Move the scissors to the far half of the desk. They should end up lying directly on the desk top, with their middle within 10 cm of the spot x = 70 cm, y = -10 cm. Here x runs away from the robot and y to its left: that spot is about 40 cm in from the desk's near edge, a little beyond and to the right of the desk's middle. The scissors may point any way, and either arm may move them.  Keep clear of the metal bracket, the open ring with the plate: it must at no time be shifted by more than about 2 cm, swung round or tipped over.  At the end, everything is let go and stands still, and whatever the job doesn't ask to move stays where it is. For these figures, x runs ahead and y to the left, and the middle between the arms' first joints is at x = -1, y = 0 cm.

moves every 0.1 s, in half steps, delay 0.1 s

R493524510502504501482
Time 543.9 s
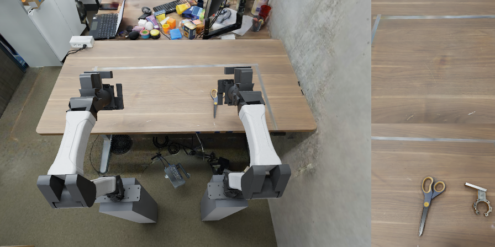C560 R548673379498568573600497506074 L423674372498568574600500503074

R485550517504506500482
R482576527504510500492
R477594527502512501508
R481584533506516501500
R483584543508518502500
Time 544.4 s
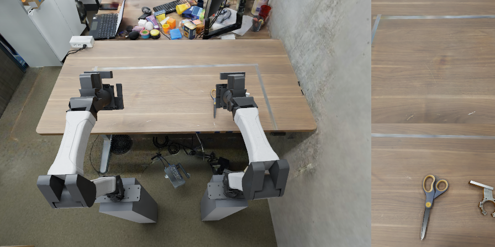C560 R545681381499567574600496504056 L423674372498568574600500503074

R484586546508518502500
R485584544508516502500
R486584545508516502500
R486582545508516502500
R489576544508516502500
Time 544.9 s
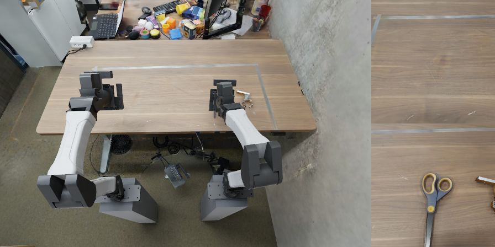C560 R541698389505564577600496496055 L423674372498568574600500503074

R494558530508512502500
R498548526508512502500
R499542524506510501500
R497546523504510500500
R497550514500508500500
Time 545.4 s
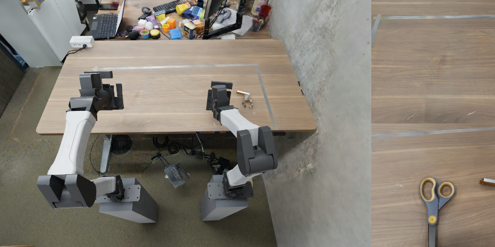C560 R540707396510560580599497490055 L423674372498568574600500503074

R500546509497506501500
R500542504497506501500
R501540503
R502540501497506501500
R503542499496506500500
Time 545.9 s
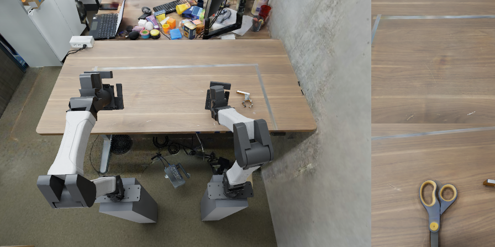C560 R540710399512558581599498487055 L423674372498568574600500503074

R502542496496504500500
R502538492494504499500
R501534489494504499500
R502532487494502499500
R502532487492502498500
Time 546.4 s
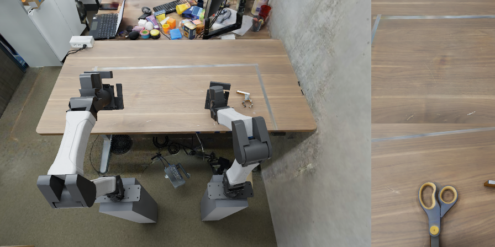C560 R540712401513557581599498486055 L423674372498568574600500503074

R501534485492502498500
R501536485492502498500
R501536485492502498500
R502536483489502499500
R500536482489502499500
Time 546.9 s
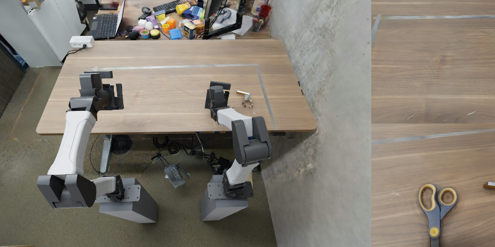C560 R540711401513556582599498486055 L423674372498568574600500503074

R500536482489502499500
R500536482489500499500
R500536482489500499500
R500536482489500499500
R500536482489500499500
R500536482489502499500
R501532485491502500500
R499522488494500499500
R500514491
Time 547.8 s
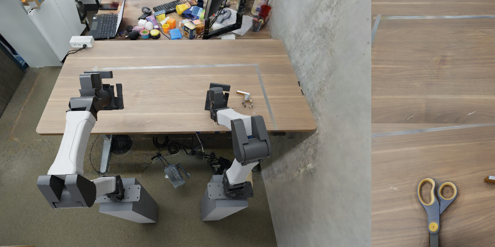C560 R540714400513558580599498485055 L423674372498568574600500503074

R499512493
R499512493
R499510493
R499510493
R499510493
R499510493
R498510495
R500508496
R499506497
R499506497
R503516524
R507526544
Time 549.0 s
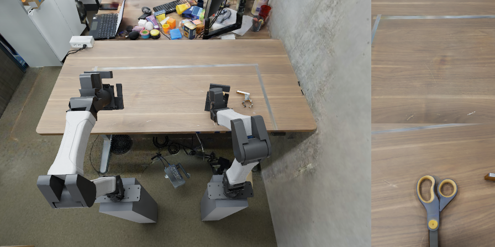C560 R540715400513559580599498485055 L423674372498568574600500503074

R508526560
R504504554
R508490551508500502500
R508490547511500501500
R510500543509500500500
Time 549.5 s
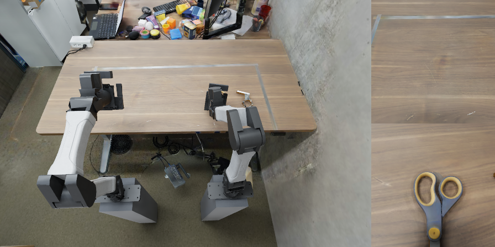C560 R541722405514562577599497485055 L423674372498568574600500503074

R511504537506500501500
R509500531
R504494531506498501500
R503496529507498499500
R503502524506498501500
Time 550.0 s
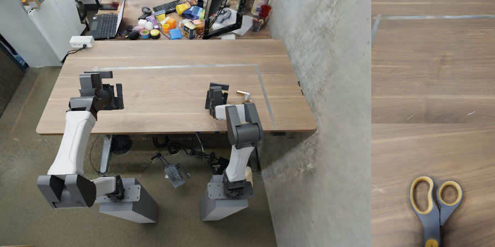C560 R542725409515561578599497483055 L423674372498568574600500503074

R503506521
R504506518
R504506513
R504506511
R504506509
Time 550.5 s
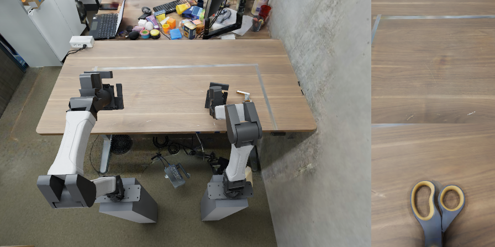C560 R542726411514559579599498483055 L423674372498568574600500503074

R504506509
R504506509
R504506509
R504506509
R505506507
R504506504
R500500500
R500500500500500500500
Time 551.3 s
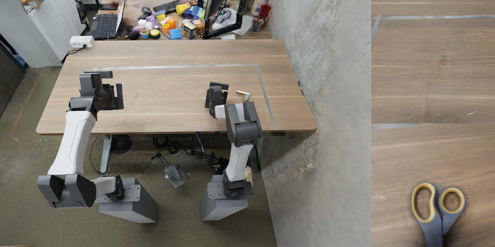C560 R542726412514559580599498484055 L423674372498568574600500503074

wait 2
R499498502500500500460
R499498502502500501460
R499494497500500500460
R498494499500500500480
R499494497500500500483
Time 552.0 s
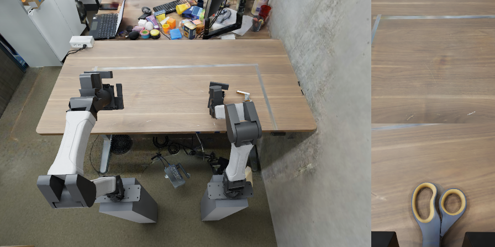C560 R542725412514558580599498484018 L423674372498568574600500503074

R499494497500500500483
R499494497500500500483
R499494497
R499494497
R501494498
R501494498
R501494498
R499494497
R501494498
R501494498
R501494498
R501494498
R499494497
R499494497
R499494497
R501494498
R501494498
R501494498
R501496498
R501494498
R499496497
R499496497
R501496498
R501496498
R501460498504500500490
R498426499510500498490
R489384517512496499490
R479350541513494500490
R462348575513492500490
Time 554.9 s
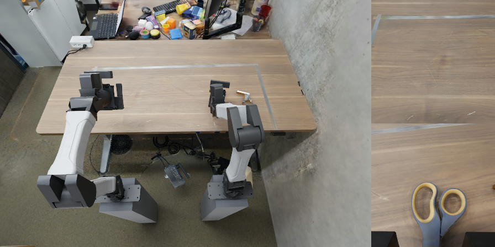C560 R542718411514559579599498484018 L423674372498568574600500503074

R443362590510488498490
R435410584504486497490
R437468571495488497490
R445514560487490495490
R462532539487492495490
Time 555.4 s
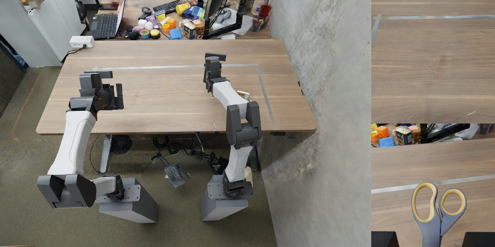C560 R532692430509551586599500490018 L423674372498568574600500503074

R460524547493492496490
R454510560498492499490
R443500581503490499490
R451498565504492500490
R451516556503490499490
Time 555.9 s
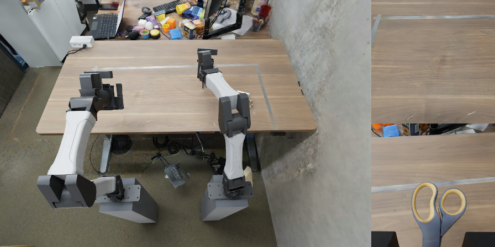C560 R524696440506556583600498494018 L423674372498568574600500503074

R453532557500490500490
R449542570500490500490
R456538556500492500490
R459548544498492499490
R461556541498490499490
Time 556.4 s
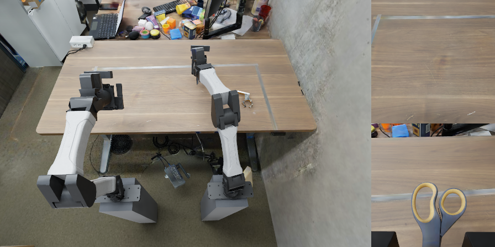C560 R517703451503557582600498498018 L423674372498568574600500503074

R459562549501490498490
R467556539503492499490
R474558525500492500490
R478550518502494501490
R480540521504494502490
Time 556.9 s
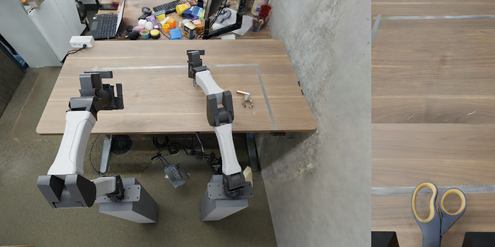C560 R513715456500561580600497502018 L423674372498568574600500503074

R481528524508496502490
R483520525510496503490
R484514523513496502490
R484512523513496502490
R485518521511498501490
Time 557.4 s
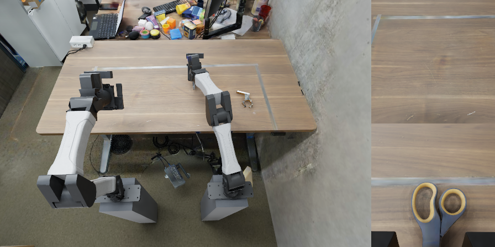C560 R513720456499562578600497503018 L423674372498568574600500503074

R485528517508498502490
R487536513506498501490
R487538512506498501490
R487532512506498501490
R487524512506498501490
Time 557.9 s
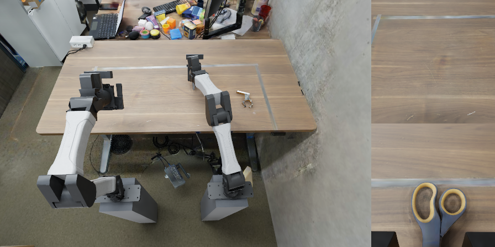C560 R512723457499561579600497503018 L423674372498568574600500503074

R487516513508498502490
R487514513508498502490
R487514512506498501490
R487514512506498501490
R487512512506498501490
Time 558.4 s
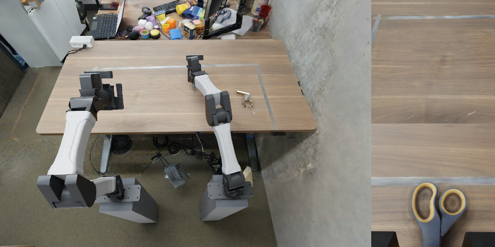C560 R512724457499561579600497503018 L423674372498568574600500503074

R487512512506498501490
R487512512506498501490
R487514512506498501490
R487514512506498501490
R488512510506498501490
R491510509
R491510509
R492510507
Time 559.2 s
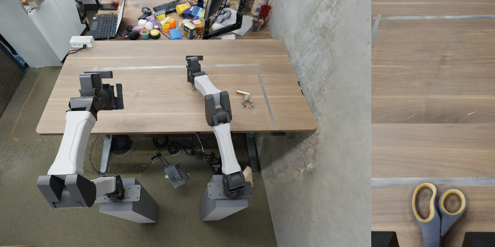C560 R512724457499560580600498503018 L423674372498568574600500503074

R492510507
R492510507
R492510507
R492510507
R492510507
R492510507
R492510507
R492510507
R493510505
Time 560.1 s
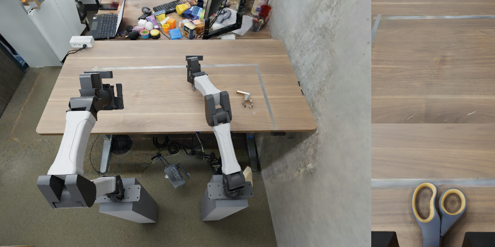C560 R512724458498559581600498503018 L423674372498568574600500503074

R495506502
hold
R499498502500500500526
R502498501500500500526
R502498501500500500524
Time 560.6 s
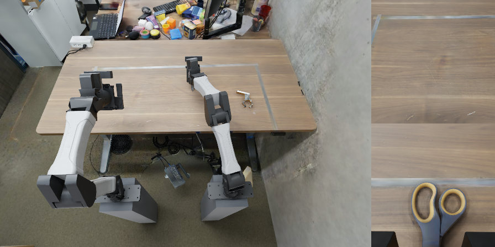C560 R511725458498558581600498504029 L423674372498568574600500503074

hold
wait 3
R502502496
R502466496504500500500
R503430495509500500500
R503392468509500500500
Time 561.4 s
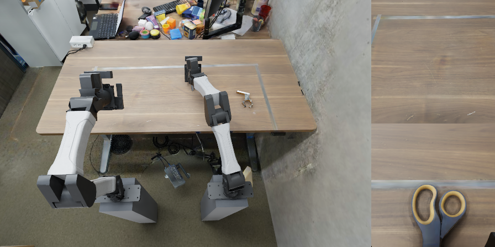C560 R511725459498558582600498504043 L423674372498568574600500503074

R503348445511500501500
R499356457513500502500
R498372463513502502500
R503418463504502500500
R510464454495504497500
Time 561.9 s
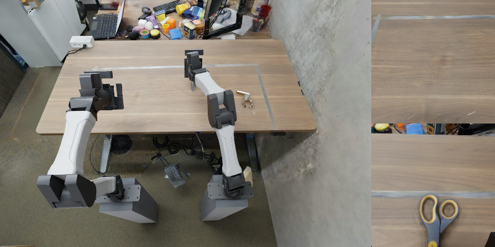C560 R510708452496554584600498506043 L423674372498568574600500503074

R510480454492504498500
R511476456492504498500
R507462463
R506450470
R506448471
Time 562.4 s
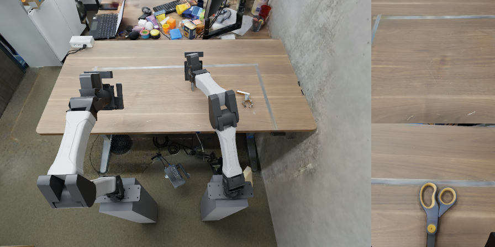C560 R511708446497559581600497506043 L423674372498568574600500503074

R506452471501504503500
R507458472
R506464474
R506468479
R504468484
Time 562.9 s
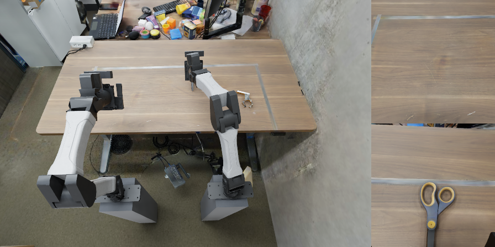C560 R511705443497559581600497506043 L423674372498568574600500503074

R505468487
R505468487
R505468487
R505468487
R505468487
R505468487
R505468487
R505468487
R505468487
R503470490
R504476493
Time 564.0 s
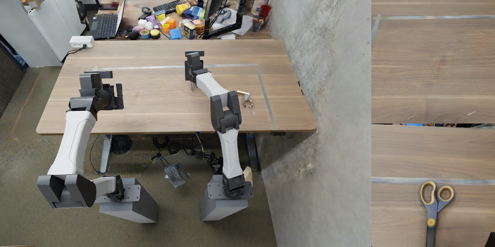C560 R511703442497559581600497506043 L423674372498568574600500503074

R504480493
R504482493
R504482493
R504480493
R504482493
R504480493
R504480493
R504482493
R504480493
R504480493
R504480493
R504482493
R504480493
R503482495
R501486494
R503488495
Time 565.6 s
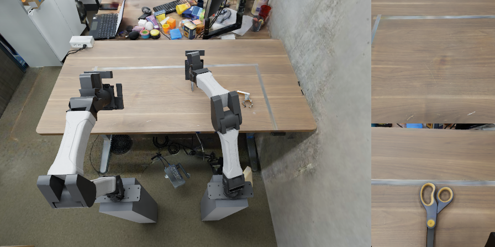C560 R511702442497558581600497505043 L423674372498568574600500503074

R503488495
R503488495
R503488495
R503488495
R503488495
R502488496
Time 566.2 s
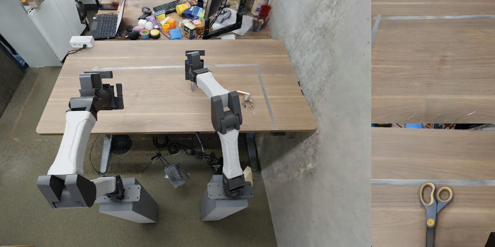C560 R511702441497558581600498505043 L423674372498568574600500503074

done
